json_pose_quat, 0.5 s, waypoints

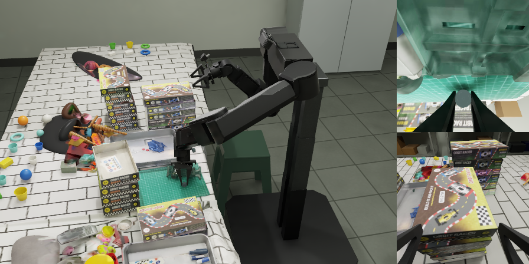R 366 -241 236, 93 0 -36, 0 -100 -2, 99. L 454 242 20, 2 51 -86, -100 5 0, 19. Camera 545 1630 1222, -9 -82 -56, -99 11 0
{"right": {"position": [0.366, -0.241, 0.236], "rotation": [0.006, -0.825, 0.006, -0.565], "gripper": 0.099}, "left": {"position": [0.454, 0.242, 0.020], "rotation": [0.190, -0.665, 0.699, 0.182], "gripper": 0.019}}

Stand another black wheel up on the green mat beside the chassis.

{"right": {"position": [0.366, -0.242, 0.239]}, "left": {"position": [0.454, 0.241, 0.020], "rotation": [0.190, -0.665, 0.699, 0.181], "gripper": 0.034}}
